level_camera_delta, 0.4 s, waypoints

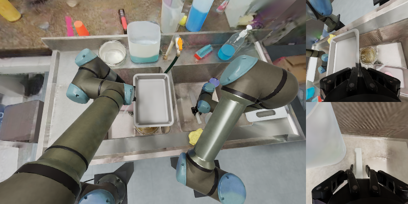R 419 1060 258, 6 94 -33, -98 0 -18, 46. L -70 687 245, 52 82 -22, -85 53 -5, 4. Camera 1087, 5 95 32, 100 -5 0

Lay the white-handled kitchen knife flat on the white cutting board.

R501506499500500500458 L500500500500500500496
